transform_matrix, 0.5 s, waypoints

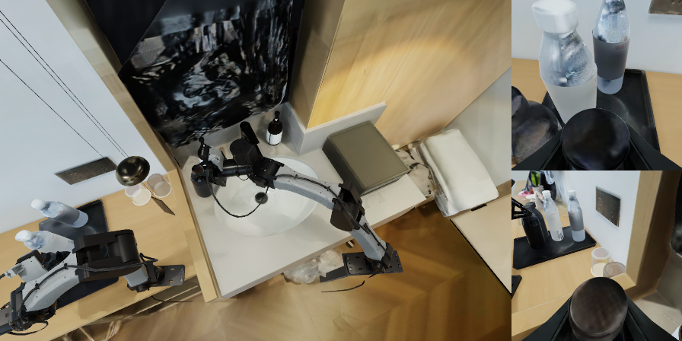R 288 211 157, 6 97 -24, 100 -6 -2, 34. L 51 673 75, 79 43 -44, 48 -88 1, 38. Camera -102 46 889, 46 -3 -89, -6 -100 0
right matrix: 0.033 0.998 0.056 0.288 0.234 -0.062 0.970 0.211 0.972 -0.019 -0.236 0.157; gripper: 0.034
left matrix: 0.386 0.484 0.785 0.051 0.220 -0.875 0.431 0.673 0.896 0.006 -0.444 0.075; gripper: 0.038

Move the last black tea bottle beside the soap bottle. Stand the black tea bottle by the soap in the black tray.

right matrix: 0.023 0.998 0.059 0.290 0.228 -0.063 0.972 0.214 0.973 -0.009 -0.229 0.156; gripper: 0.000
left matrix: 0.321 0.486 0.813 0.063 0.177 -0.874 0.452 0.689 0.930 -0.001 -0.367 0.068; gripper: 0.000
